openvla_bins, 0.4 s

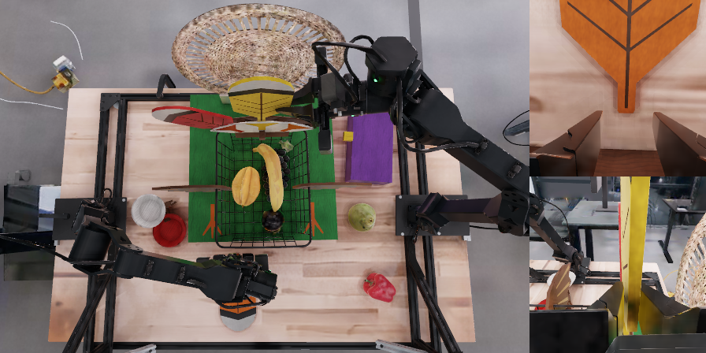R 31 -127 553, -97 5 25, -3 -100 9, 6. L -82 236 839, -1 13 99, -100 4 -2, 32. Camera 920, 1 -13 -99

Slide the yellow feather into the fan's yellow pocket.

128 129 142 128 128 128 0 128 128 128 128 128 128 103
